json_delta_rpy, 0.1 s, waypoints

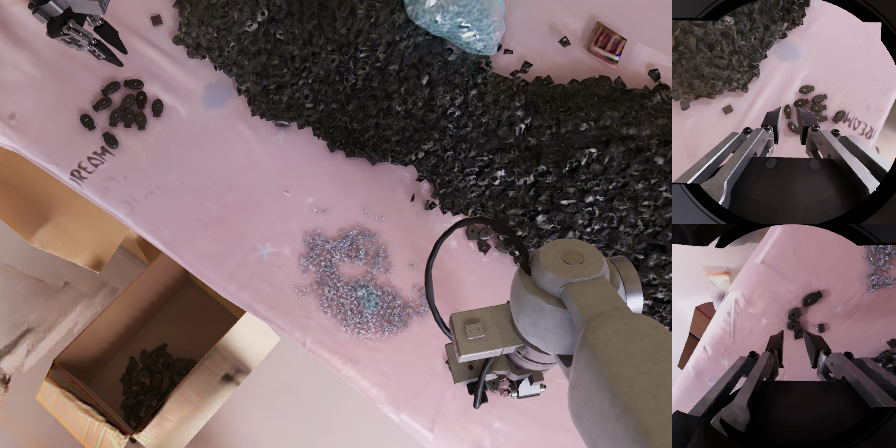R 479 -204 47, 1 -1 -100, 72 70 0, 29. L 565 490 75, 21 -41 -89, -89 -45 0, 23. Camera 189 -161 953, 35 24 -91, 57 -82 0

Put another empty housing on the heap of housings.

{"right": {"position": {"x": -0.5, "y": 0.6, "z": -1.0}, "rotation": {"roll": 0.0, "pitch": 0.2, "yaw": -0.1}}, "left": {"position": {"x": 0.0, "y": 0.6, "z": -0.1}, "rotation": {"roll": 0.1, "pitch": 0.1, "yaw": 0.4}, "grip": 0.24}}
